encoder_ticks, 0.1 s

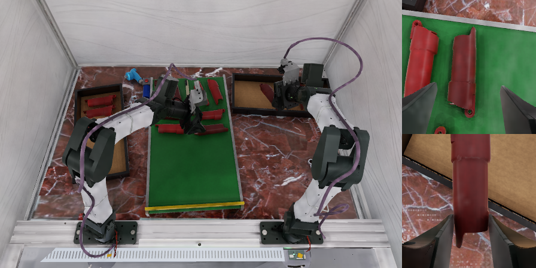R joints -6 101 76 -24 -23 -20, 454 -299 126, 65 31 -69, 40 -91 -4, 36. L joints -28 107 74 -9 45 31, 364 -9 124, 12 -87 -47, -99 -15 2, 64. Camera -182 6 952, 51 -1 -86, 0 -100 1
1977,3195,2910,1780,1789,1819,36,1724,3270,2891,1945,2563,2404,64

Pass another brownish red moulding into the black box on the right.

1932,3276,2998,1848,1921,1943,16,1727,3291,2882,1979,2550,2399,64
